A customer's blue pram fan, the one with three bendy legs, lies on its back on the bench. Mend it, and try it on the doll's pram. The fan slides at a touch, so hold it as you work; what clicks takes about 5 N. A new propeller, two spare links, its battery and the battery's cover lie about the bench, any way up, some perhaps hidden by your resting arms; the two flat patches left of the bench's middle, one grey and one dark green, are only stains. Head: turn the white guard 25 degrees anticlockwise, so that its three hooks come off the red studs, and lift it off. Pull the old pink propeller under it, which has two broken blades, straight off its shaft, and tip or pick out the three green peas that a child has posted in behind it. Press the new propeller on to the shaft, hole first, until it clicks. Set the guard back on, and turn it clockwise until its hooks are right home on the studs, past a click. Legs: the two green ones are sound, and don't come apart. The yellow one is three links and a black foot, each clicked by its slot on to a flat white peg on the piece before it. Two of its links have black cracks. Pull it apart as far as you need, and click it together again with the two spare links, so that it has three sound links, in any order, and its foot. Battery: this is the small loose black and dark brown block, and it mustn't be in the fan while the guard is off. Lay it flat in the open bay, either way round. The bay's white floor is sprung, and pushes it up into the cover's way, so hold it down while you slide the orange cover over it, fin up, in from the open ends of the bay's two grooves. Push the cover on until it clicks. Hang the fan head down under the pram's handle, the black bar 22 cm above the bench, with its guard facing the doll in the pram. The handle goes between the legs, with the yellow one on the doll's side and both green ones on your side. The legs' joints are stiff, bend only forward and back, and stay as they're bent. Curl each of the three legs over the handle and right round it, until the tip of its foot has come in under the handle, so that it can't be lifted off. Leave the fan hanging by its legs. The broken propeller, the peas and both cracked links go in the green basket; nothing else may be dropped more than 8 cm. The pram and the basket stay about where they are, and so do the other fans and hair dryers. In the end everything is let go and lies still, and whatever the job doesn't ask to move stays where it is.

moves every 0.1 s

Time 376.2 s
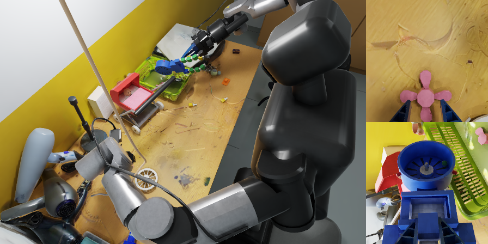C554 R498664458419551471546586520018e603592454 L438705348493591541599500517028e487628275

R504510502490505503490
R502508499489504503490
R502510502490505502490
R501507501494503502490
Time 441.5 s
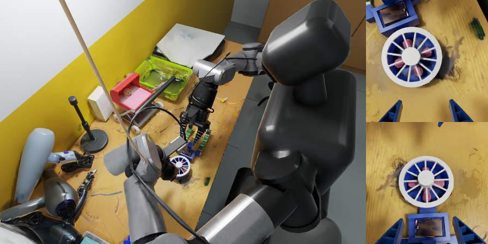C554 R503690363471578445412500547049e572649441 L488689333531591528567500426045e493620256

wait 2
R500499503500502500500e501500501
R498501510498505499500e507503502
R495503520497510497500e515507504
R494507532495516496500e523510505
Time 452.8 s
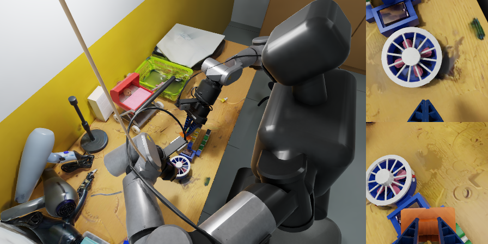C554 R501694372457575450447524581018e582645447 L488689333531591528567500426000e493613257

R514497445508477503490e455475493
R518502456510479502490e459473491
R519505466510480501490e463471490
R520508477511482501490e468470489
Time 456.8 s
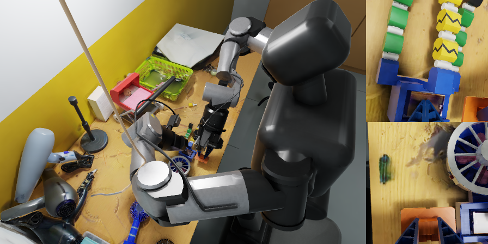C554 R518706354481591462411500545018e554621437 L502708364550583523586454478000e484626292

R497505503 L501505500
R497505503 L500505499
R497505502 L500505499
R498505502 L500505499
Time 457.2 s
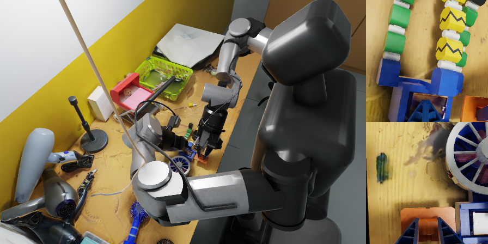C554 R518708355482591462411501545018e554622437 L502709364550583523586454478000e484627292

R498504502 L501505499500499500500
R498504503 L501505499
R497505503 L501505499
R497505503 L500505499
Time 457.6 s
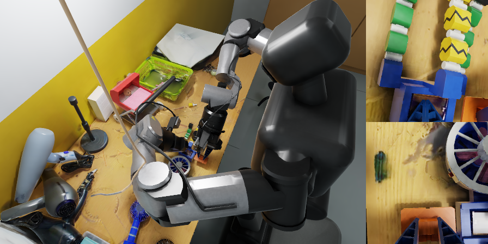C554 R518709355482591462411501545018e554622437 L502711364550583524586455479000e485627292

R497504502 L500505499
R498503502 L501503498
R498502502 L501503498
R498502502 L501503498
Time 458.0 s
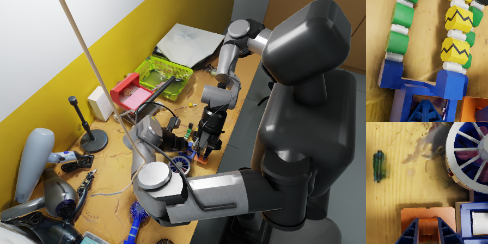C554 R517710355482591462411501545018e554623437 L502711365550583524586455478000e485628292

R498501502 L500503498
R498501502 L500503498
R498501502 L501503498
R498501502 L501503498
R498501502 L500503498
R498501502 L500503498
L501503498
L501503498
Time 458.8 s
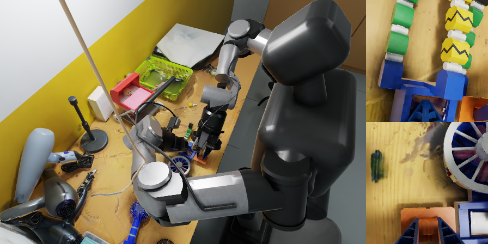C554 R517710355481591462411501545018e554623437 L502711365550583524586454479000e485628292

L500503498
R499501501501499500490 L500503498
R498501502 L501503498
R497500502 L501503498
R496500502 L500503498
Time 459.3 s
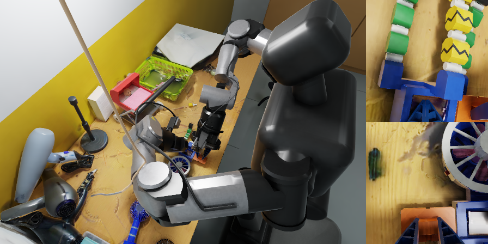C554 R516710356482591463410500545018e554623437 L502711365550583524586454479000e485628292

R496499502 L500503498
R496499502 L501503498
R494499502 L501503498
R492499503 L500503498
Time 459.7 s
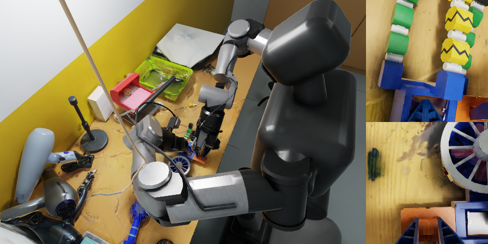C554 R516710356483591462410502544018e553623437 L501711365550583524586455479000e485628292

R491499504 L500503498
R500500500500500500490 L501503497
R500500500 L502503497
L502503497
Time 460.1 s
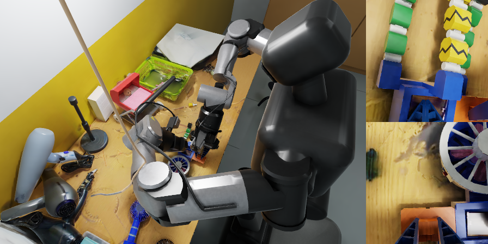C554 R515710356483591462410502544018e553623437 L501711365550583525587455479000e485628292

L502503497
R500499500 L502503497
R500498500 L502503497
R501498500500500502490 L502503497
R501497499 L502503497
R500498500 L502503497
R498498501 L502503497
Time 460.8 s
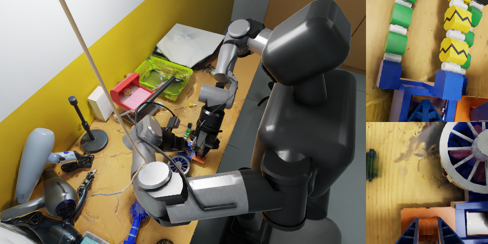C554 R516710356482591462410500544018e554622437 L501711365550583525587455479000e485628292

R497498502 L502503497
R495499502 L502503497
R494499503 L502503497
R493499504 L502503497
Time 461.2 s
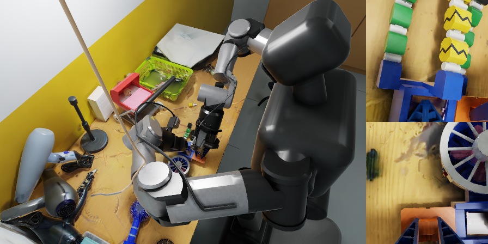C554 R515710356483591462410502544018e554622437 L501711365550583525587455479000e485628292

R500500500500500500490 L502503497
L502503497
L502503497
L502503497
R500500500 L502503497
R500501500 L502503497
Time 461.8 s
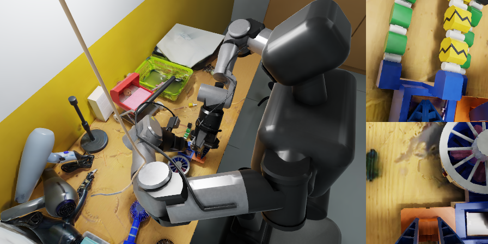C554 R515710356483591462410502544018e554622437 L501711365549583525587455479000e485628292

R501501501501499501490 L502503497
R501501501501499502490 L502503497
R500501501 L502503497
R498501502 L502503497
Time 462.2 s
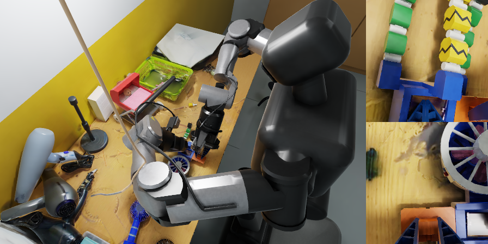C554 R515710356482591462410500543018e554623437 L501711365549583525587455479000e485628292

R497500502 L502503497
R495500503 L502503497
R494500504 L502503497
R492500505 L502503497
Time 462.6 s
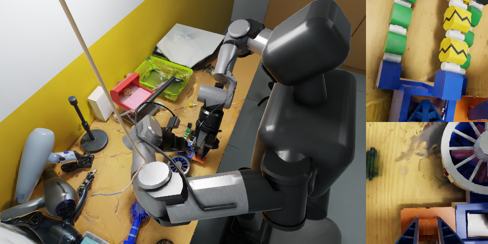C554 R515711356483591461410501543018e554623437 L501711365549583525587455479000e485628292

R491499505 L502503497
R490499505 L502503497
R490499505 L502503496
R491499505 L502503496
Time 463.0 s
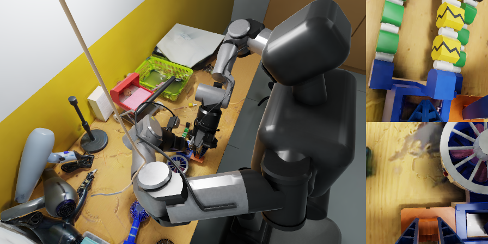C554 R514711357483591462410501543018e554623437 L501711365549583525587455479000e485628292

R490498505 L502503497
R491498504 L503503497
R492498504 L503503497
R494499503 L503503496
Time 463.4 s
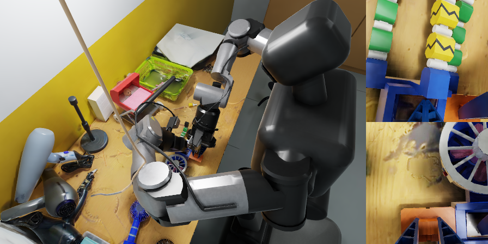C554 R512711358483591462410501543018e554622437 L501711365549583525587455479000e485628292

R494499503 L503503497
R495499502 L502503497
R495499502 L502503497
R496499502 L502503497
R496499502 L502503497
R496499502 L502503497
R497497502 L502503497
R499496501501499501490 L502503497
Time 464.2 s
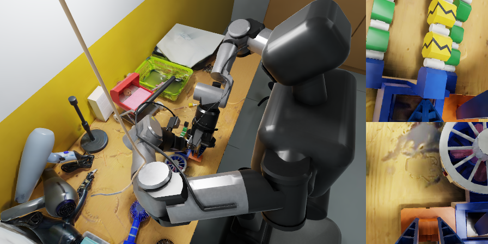C554 R512711358483591462410501543018e554622437 L501711365549583525587455479000e485628292

R500495501 L502503497
R501494501500498501490 L502503497
R499496501 L502503497
R497497501 L502503497
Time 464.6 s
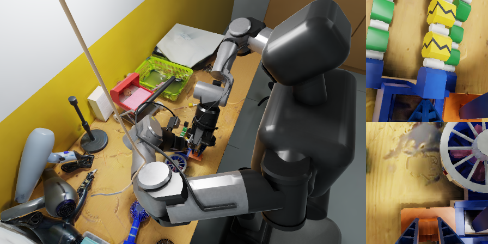C554 R512710359483591462409500541018e554621438 L501711365549583525587455479000e485628292

R496498501 L502503497
R495499502 L502503497
R495499502 L502503497
R495499502 L502503497
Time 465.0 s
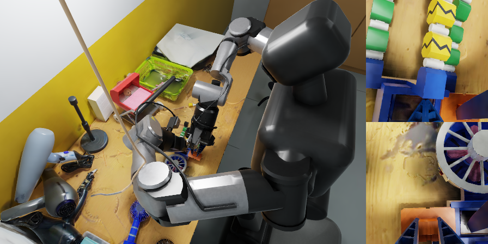C554 R511709359483591462409500541018e554621438 L501711365549583525587455479000e485628292

R494499502 L502503497
R493499503 L502503497
R493499503 L502503497
R493499503 L502503497
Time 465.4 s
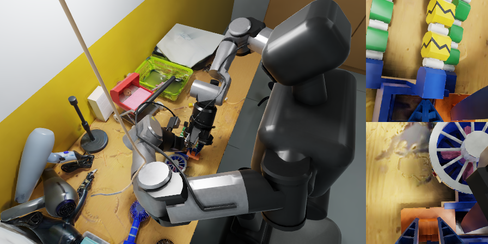C554 R509710360483591462409500541018e554621437 L501711365550583525587455479000e485628292

R493499503 L502503497
R494499503 L501503497
R496499502 L501503497
R497499501 L502503497
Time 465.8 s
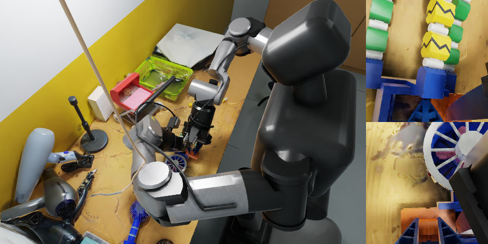C554 R508710360483591462409500541018e554621437 L501711365550583525587455479000e485628292

R497499501 L502503497
R497499501 L501503497
R497499501 L501503497
R497499501 L502503497
R497499501 L502503497
R497499501 L502503497
R497499501 L499500498
R498499501 L497497499
R498499501 L496494500
L496492502
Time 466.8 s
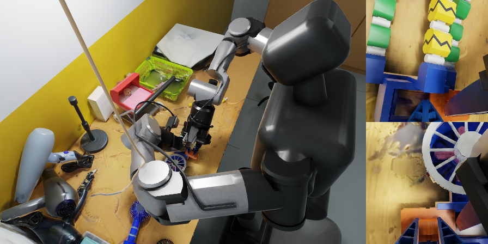C554 R507710361483591462409500541018e553621437 L500710365550584523586454479000e485627293

L495491504
L495491505
L495492504
L495492504
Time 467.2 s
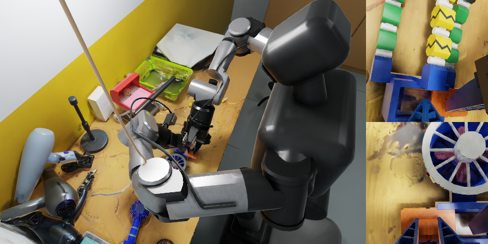C554 R507709361483591462409500541018e553621437 L498707366550584523586454479000e484626294

L497494503
L496497504
L493499504
L492499505
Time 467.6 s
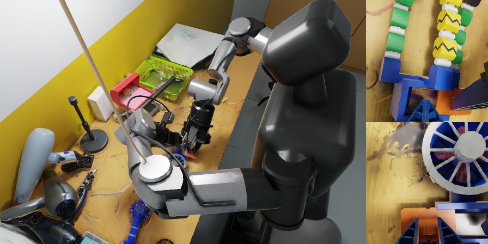C554 R507709361482591462409500541018e553621437 L495706367550584523587454479000e485626296

L492498505
L492498505
L492499505
L492499504e500495510
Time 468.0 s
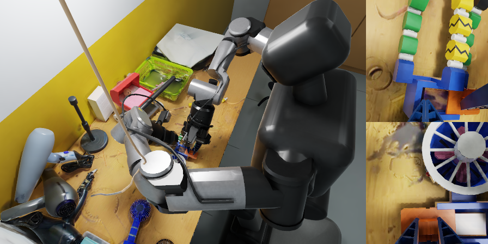C554 R507709361482591462409500541018e553621437 L492706369550583524586454479000e485626300

L493499504e500494509
L493500502
L495500502
L496500502
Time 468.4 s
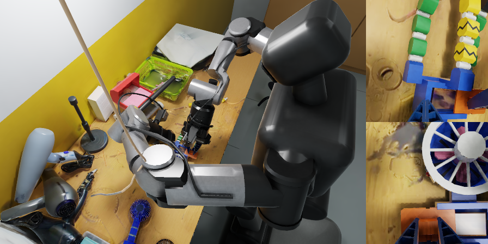C554 R507709361482591462409500541018e553621437 L489706370550584524587455479000e485625303

L499501501
L501503500
L501504500
L501505500
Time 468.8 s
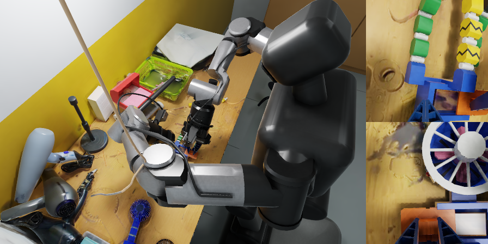C554 R507709361482591462409500541018e553621437 L489706370550583524586455479000e485626303

L501505500e500496503
L501505499e500496503
L500504499
L501504500
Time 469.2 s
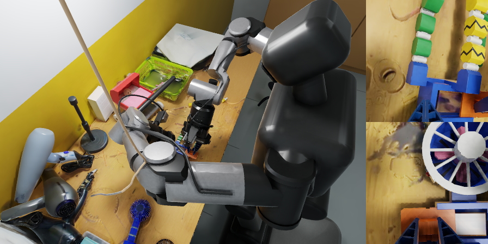C554 R507709361482591462409500541018e553621437 L489708370550584524587455479000e485625304

L501504500
L501505499
L501505499
L501505499
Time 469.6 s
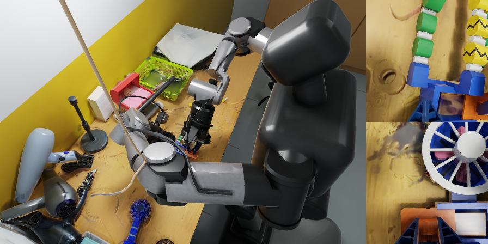C554 R507709361482591462409500541018e553621437 L489710370550583524586454479000e485626304

L500505499
L500503499
hold
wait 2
R498500501
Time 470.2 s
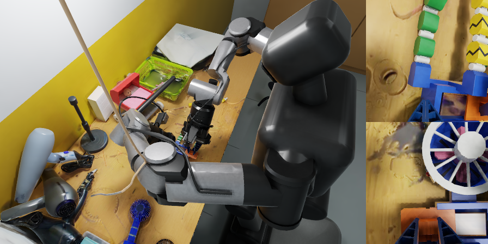C554 R507709361483591462409500541018e553621437 L489710370550583524586454479000e486627304

R497500502
R494500503
R493501504
R493501504
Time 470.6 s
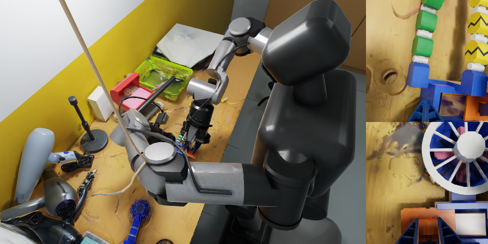C554 R507709361483591462409500541018e553621437 L489710370550583524586455479000e486627304

R492501503
R492501503500502500490
R492501503
R492501504
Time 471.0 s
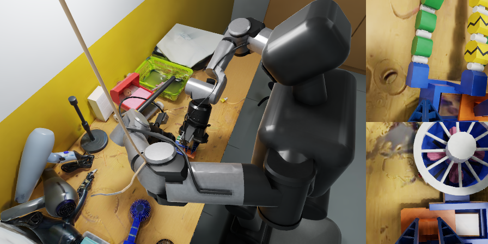C554 R505709362483591462409500541017e553621437 L489710370550583524586455479000e486627304

R493501504
R493501504
R492501504
R492501504
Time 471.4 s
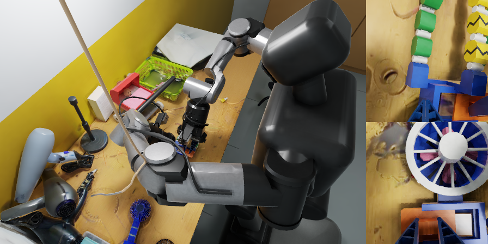C554 R503709363483591462409500541018e553621437 L489710370550583524586455479000e486627304

R493501504
R493501504
R492501504
R492502504
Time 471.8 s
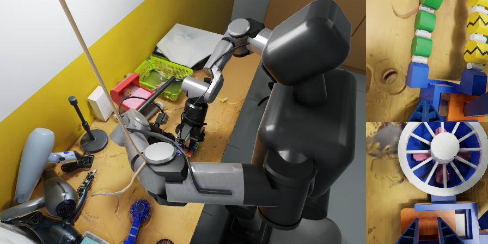C554 R501709364483591462409500541018e553621436 L489710370550583524586455479000e486627304

R493502504501502500490
R493501504
R493501504
R493502505
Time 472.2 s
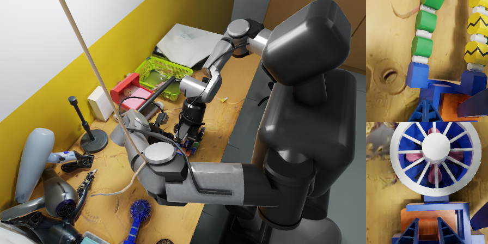C554 R499710364483591462409500542018e552622436 L489711370550583524586455479000e486627304

R493502505
R494502505
R494502504
R494502504
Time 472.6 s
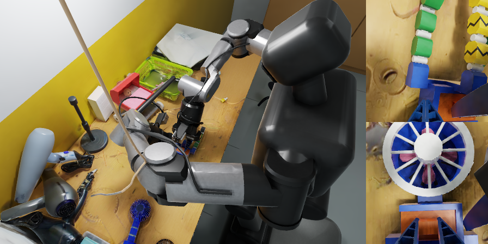C554 R498710365483591462409500542018e552622435 L489711370550583524586455479000e486627304

R493502505
R494502505
R500500500500500500490
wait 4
L498500501
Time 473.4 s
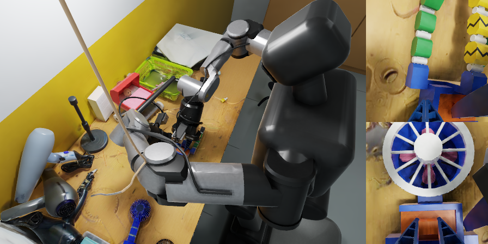C554 R498710365483591462409501541018e552622435 L489711370550583524586455479000e486627304

L495500502
R499500501500500500515 L496500502
R500501501500500500515 L497499502
R500501501500501500512 L497499501
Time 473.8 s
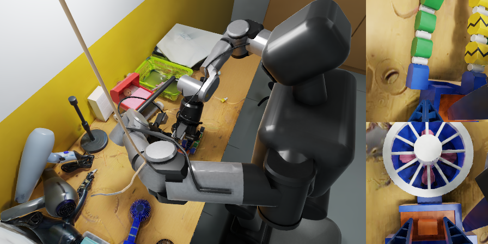C554 R497709365483591462409500542030e552622435 L489711370550583523586454478000e486627306

L497499501
R502502500 L497499502
R503502500 L497499502
R503502500 L497499501
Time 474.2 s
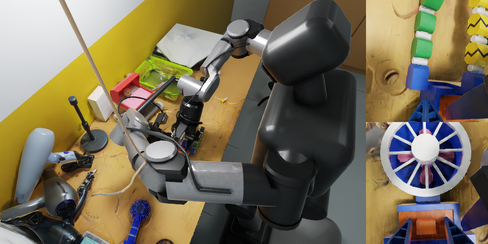C554 R497709365482591462409500542031e552622435 L489711370550583523586454478000e486627306

R502492500 L496489501
R501482500 L495480502
R499476499 L494475504502499501500
R500477499 L495476504
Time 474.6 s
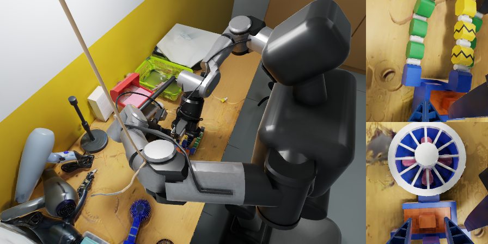C554 R498703365483591462409501542031e553619436 L488704370550583524586454478000e485624304

R503486505498499501500 L498485504504500501534
R505494511496499502500 L500493506506500502534
R507500514496501501500 L501498505506499502523e498492488
R507500513496501501500 L503498504506499502506e498492488
